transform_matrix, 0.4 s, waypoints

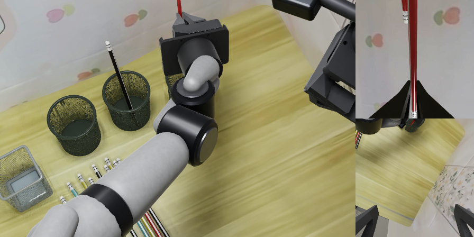R 397 -150 412, 31 1 -95, 62 -76 20, 89. L 640 -53 233, 95 -9 -32, 9 100 0, 7. Camera 189 111 872, 40 -14 -90, -33 -94 0
right matrix: 0.723 0.616 0.313 0.397 0.647 -0.763 0.008 -0.150 0.244 0.196 -0.950 0.412; gripper: 0.089
left matrix: -0.314 0.091 0.945 0.640 0.032 0.996 -0.086 -0.053 -0.949 0.003 -0.316 0.233; gripper: 0.007

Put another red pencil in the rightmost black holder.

right matrix: 0.723 0.616 0.313 0.396 0.647 -0.763 0.009 -0.152 0.244 0.196 -0.950 0.410; gripper: 0.090
left matrix: -0.311 0.090 0.946 0.634 0.030 0.996 -0.085 -0.052 -0.950 0.002 -0.312 0.170; gripper: 0.000
